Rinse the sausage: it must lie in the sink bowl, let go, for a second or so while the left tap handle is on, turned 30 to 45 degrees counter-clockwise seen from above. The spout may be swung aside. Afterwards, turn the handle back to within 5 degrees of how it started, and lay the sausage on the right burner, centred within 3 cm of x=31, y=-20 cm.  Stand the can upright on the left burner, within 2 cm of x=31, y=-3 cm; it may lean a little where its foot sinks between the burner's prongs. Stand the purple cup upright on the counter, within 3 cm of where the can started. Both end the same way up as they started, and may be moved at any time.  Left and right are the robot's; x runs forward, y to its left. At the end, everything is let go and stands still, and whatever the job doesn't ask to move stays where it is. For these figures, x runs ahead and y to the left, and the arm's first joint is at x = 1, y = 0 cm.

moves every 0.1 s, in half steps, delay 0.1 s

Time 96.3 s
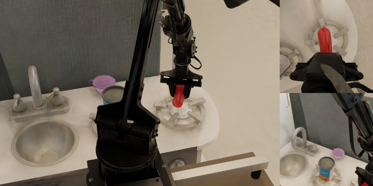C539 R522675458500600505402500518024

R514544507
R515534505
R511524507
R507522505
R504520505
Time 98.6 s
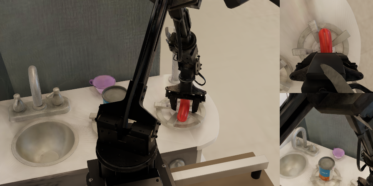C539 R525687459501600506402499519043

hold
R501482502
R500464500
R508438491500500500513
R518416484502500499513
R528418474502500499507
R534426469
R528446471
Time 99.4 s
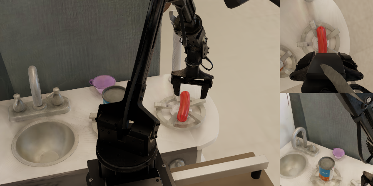C539 R529672456500600507402499519055

R520460477
R511478488
R503492495
R499498496
R497498497
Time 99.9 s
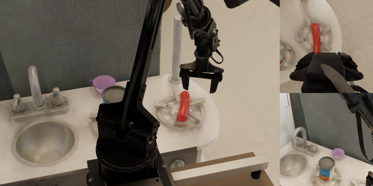C539 R532666453501600507402499520055

R497498497
hold
R499498496
hold
hold
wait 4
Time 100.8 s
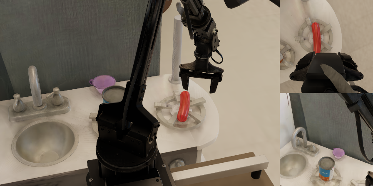C539 R532666453501600507402499520055

hold
hold
hold
hold
hold
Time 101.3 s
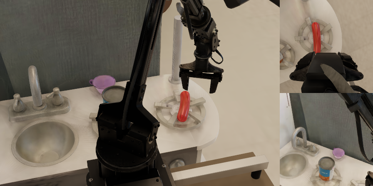C539 R532666453500600507402499520055

hold
hold
hold
hold
hold
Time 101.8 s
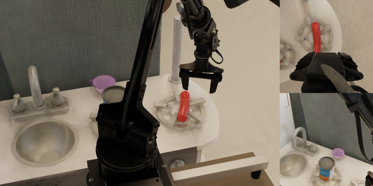C539 R532666453501600507402499520055

done
